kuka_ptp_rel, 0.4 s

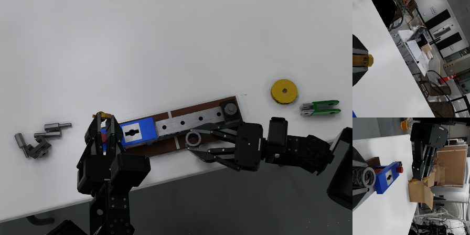R joints -29 -29 83 -56 -41 -42 22, 368 -2 83, 33 93 -18, 94 -34 0, 29. L joints 3 39 -44 -107 11 13 40, 415 162 148, 96 -6 -26, -17 -88 -44, 18. Camera 212 70 825, 27 -5 -96, -19 -98 0

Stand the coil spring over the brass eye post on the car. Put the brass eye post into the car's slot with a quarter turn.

R: PTP_REL {A1 0.07, A2 -0.08, A3 -0.05, A4 -0.02, A5 0.00, A6 -0.08, A7 0.07}
R: GRIP(0.0)
L: PTP_REL {A1 4.44, A2 -12.02, A3 7.89, A4 -5.50, A5 19.00, A6 6.93, A7 5.97}
L: GRIP(0.0)
